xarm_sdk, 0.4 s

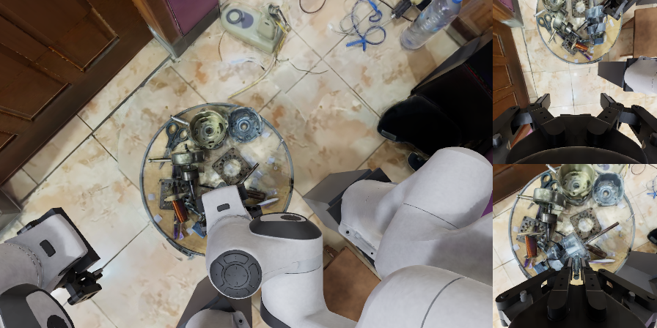R 215 10 140, 19 -7 -98, -39 -92 -1, 12. L 328 240 322, -2 -1 -100, -100 1 2, 85. Camera 237 -54 982, 4 -3 -100, -64 -77 0
right.set_servo_cartesian([215.4, 9.7, 140.1, -179.6, -11.8, -22.8])
right.set_gripper_position(122)
left.set_servo_cartesian([328.2, 239.5, 321.5, 178.7, -0.8, -90.4])
left.set_gripper_position(849)

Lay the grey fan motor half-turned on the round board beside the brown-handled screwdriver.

right.set_servo_cartesian([188.8, 20.6, 190.1, -180.7, -4.1, -15.6])
right.set_gripper_position(1)
